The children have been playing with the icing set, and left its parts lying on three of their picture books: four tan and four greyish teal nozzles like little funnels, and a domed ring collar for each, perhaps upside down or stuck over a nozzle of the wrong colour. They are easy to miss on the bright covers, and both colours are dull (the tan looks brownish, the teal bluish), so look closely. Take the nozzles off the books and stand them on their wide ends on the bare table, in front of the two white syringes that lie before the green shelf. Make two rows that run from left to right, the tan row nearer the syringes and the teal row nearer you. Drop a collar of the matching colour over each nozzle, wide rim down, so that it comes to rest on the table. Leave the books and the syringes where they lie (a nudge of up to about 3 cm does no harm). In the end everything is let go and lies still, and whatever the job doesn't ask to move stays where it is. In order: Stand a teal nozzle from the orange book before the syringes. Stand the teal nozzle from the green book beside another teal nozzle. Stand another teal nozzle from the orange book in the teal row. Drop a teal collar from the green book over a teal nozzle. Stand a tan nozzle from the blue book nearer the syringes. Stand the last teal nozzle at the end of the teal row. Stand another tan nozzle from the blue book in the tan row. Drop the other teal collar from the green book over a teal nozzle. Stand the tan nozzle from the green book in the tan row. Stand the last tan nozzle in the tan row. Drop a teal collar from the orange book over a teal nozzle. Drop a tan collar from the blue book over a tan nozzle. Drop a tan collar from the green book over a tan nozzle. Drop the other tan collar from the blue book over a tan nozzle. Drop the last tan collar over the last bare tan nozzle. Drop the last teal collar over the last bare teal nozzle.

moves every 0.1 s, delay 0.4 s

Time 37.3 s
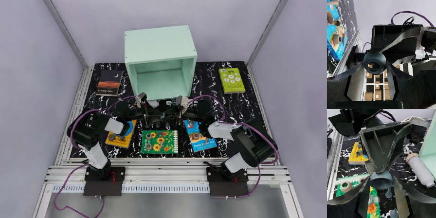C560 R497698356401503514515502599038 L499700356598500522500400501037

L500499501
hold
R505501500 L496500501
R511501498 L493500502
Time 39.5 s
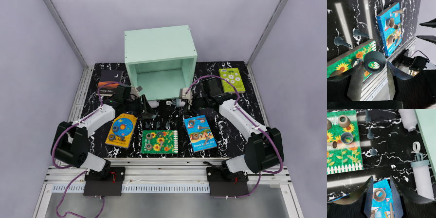C560 R524704366425564513511493599027 L485710362572564528567426495037

R537528493489497466500 L476513498502499531490
R536526492489497466500 L475516499501499531490
R536524493489497466500 L474516498501498532490
R537522493489497466500 L475513499502498532490
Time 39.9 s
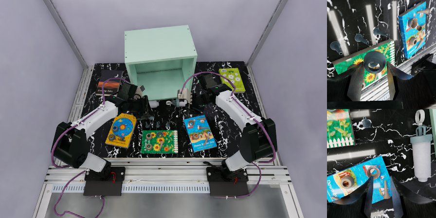C560 R534710369446583510509494599027 L481712362552579532585447492037

R533519491490496466500 L477510499503498531490
R530517490490496466500 L478507499503498531490
R521520489490496473500 L481511501502498523490
R515522489491498481500 L484513501500498516490
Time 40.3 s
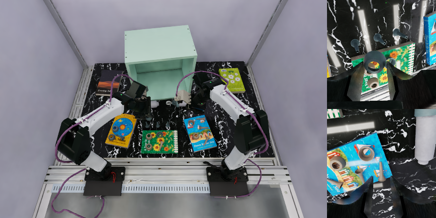C560 R542716371471595507507495600027 L478716362528590533596473491037

R513523489492499488500 L486515501499497509490
R510520489493500492500 L489513500499498506490
R507520487493500493500 L492512499499498504490
R507523487492500494500 L494513499499499503490
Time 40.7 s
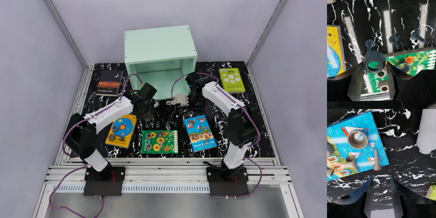C560 R546720373493600504503496600027 L475720363508593536599495490037

R506525486492500494500 L495515499
R505525486491499494500 L494516498498499502490
R505525486492499494500 L494517497498499502490
R505521486492499495500 L494514496
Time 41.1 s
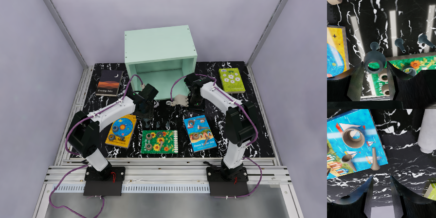C560 R547722374495600505504495600027 L474721364505593537600498491037

R506519485492500495500 L494511496
R506516485492500495500 L493509496
R506515484492499495500 L493509496498499502490
R506515483491499495500 L493509495498499502490
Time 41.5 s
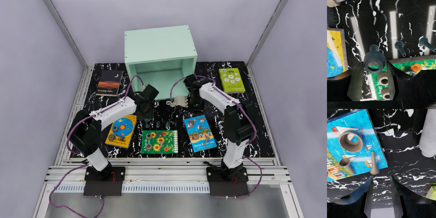C560 R547725375496600505504496600027 L475724365505593537600498491037

R507515483491499494500 L493509495498499502490
R507515483491500494500 L492509494498499503490
R507515483491500494500 L492508494498499503490
R507515483491500495500 L492508494498499503490
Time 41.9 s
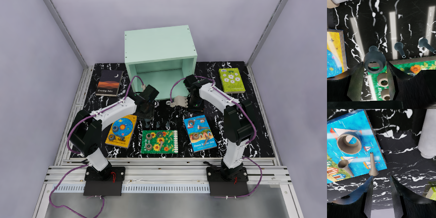C560 R546725375495600505504495600027 L475724365505593537600498491037

R506514483491499495500 L492508494497499502490
R506514483491499495500 L493508494497499502490
R506514483491499495500 L493509494497499502490
R506514483491500495500 L493508494497499502490
R506514483491500495500 L493508494497499502490
R506513484492500495500 L493508494497499502490
R506510484493499495500 L493508494497499502490
R506510485493499496500 L493508494497499502490
R506509485493500496500 L493508494498499502490
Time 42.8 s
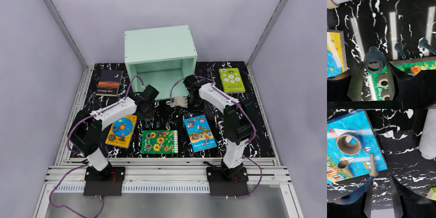C560 R547726375496600504504496600027 L475724365505593537600498491037

R505509485493500496500 L494506496
R505509485493500496500 L496503498
R505509486494499496500 L498500500
R505509486494499496500
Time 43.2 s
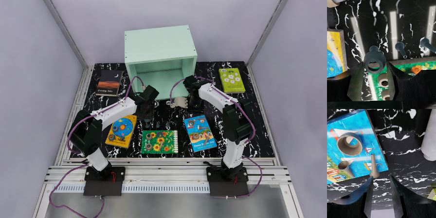C560 R547727374496600503504497600027 L474726364504593536600500491037

R505509486494499496500 L498499501
R505508486494500496500 L498499501
R505508486494500496500
R504507488494500496500
R503506489495500497500
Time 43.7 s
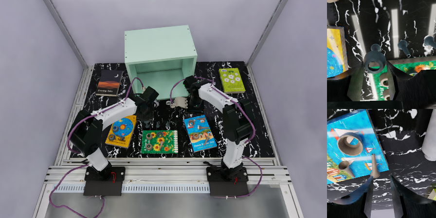C560 R547727374496600503504497600027 L474726363503594535600500491037

R503506490495500497500
R503505490495500497500
R503505490495500497500
R504509488495500497500 L499506498
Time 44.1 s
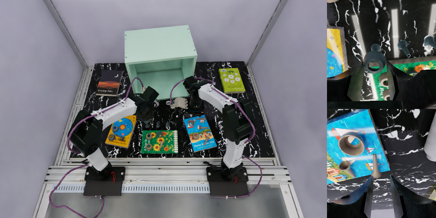C560 R547727374497600502503498600027 L474726363503594535600500491037

R505513485495500497500 L498513496
R505513485495500497500 L499521496
R503510488496500497500 L501523499
R501505494 L504516504
R500503495 L505515505
R501503495 L505514505
R501503494 L503516503
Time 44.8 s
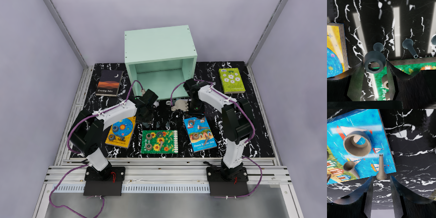C560 R549730371499600498503502600027 L472732361502594534600501491037

R501503494 L503515502
R501503494 L504509503
R501503494 L504508503
R502503494 L504508503
